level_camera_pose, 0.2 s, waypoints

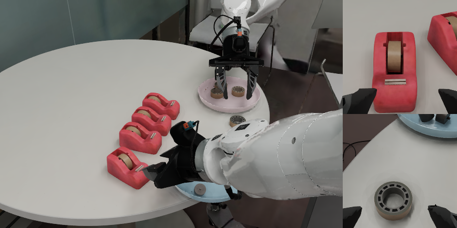R 174 495 806, -2 65 -76, -100 1 4, 48. L -38 494 541, -64 54 54, 64 -1 77, 47. Camera 562, 0 57 82, 100 0 0
R544624451498565424400501504048 L491623385436554554564499577047

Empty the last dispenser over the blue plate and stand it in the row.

R544624451498564423400501503047 L489623383434554552562500578047
